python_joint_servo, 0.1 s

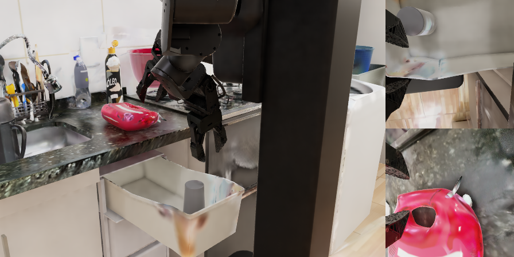R joints -31 -15 67 -114 85 -10 101, 356 45 328, 47 -4 -88, 19 98 6, 52. L joints 78 33 -2 -152 48 50 25, -28 127 242, 10 -33 -94, -12 -94 31, 53. Camera -718 893 668, 67 -67 -31, -71 -71 0
right.servo_j([-0.535, -0.257, 1.169, -1.983, 1.490, -0.170, 1.755])
right.gripper.move(0.052)
left.servo_j([1.355, 0.573, -0.037, -2.660, 0.840, 0.873, 0.428])
left.gripper.move(0.053)

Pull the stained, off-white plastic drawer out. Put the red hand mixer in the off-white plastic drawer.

right.servo_j([-0.508, -0.426, 1.092, -2.162, 1.420, -0.172, 1.790])
left.servo_j([1.244, 0.614, 0.112, -2.720, 1.042, 0.951, 0.343])
left.gripper.move(0.052)
